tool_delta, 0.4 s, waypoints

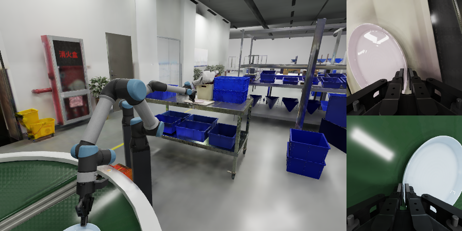R -364 628 587, 2 90 -44, 4 -45 -89, 5. L 284 541 2481, 35 88 33, -69 48 -54, 9. Camera 659, 0 29 96, 100 0 0

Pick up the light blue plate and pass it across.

R500526448500500500495 L500500483500500500519
